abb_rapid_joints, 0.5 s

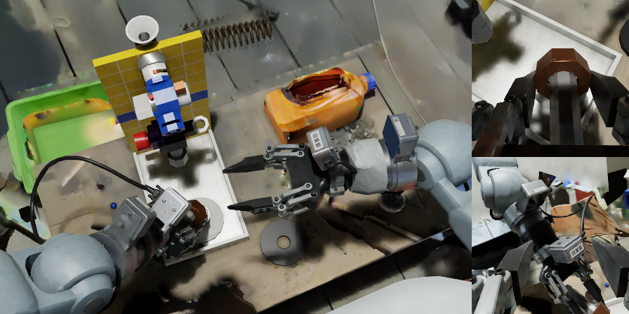R joints 99 -52 -145 117 41 -16 -62, 330 -63 272, 25 97 -5, 95 -25 -19, 56. L joints -35 -47 107 -121 -85 11 -16, 371 -4 91, 29 -56 -78, -89 -45 -1, 45. Camera 100 30 984, 35 -15 -92, -39 -92 0
T_ROB_R: MoveAbsJ [99.4,-51.6,-145.3,117.2,40.7,-15.9,-62.1], vmax, fine, tool0;
T_ROB_R: g_MoveTo 56.4;
T_ROB_L: MoveAbsJ [-35.0,-47.3,107.0,-121.0,-85.3,10.6,-16.5], vmax, fine, tool0;
T_ROB_L: g_MoveTo 45.0;

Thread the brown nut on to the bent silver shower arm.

T_ROB_R: g_MoveTo 57.0;
T_ROB_L: MoveAbsJ [-36.9,-52.1,104.7,-119.9,-93.0,18.1,-18.3], vmax, fine, tool0;
T_ROB_L: g_MoveTo 0.0;
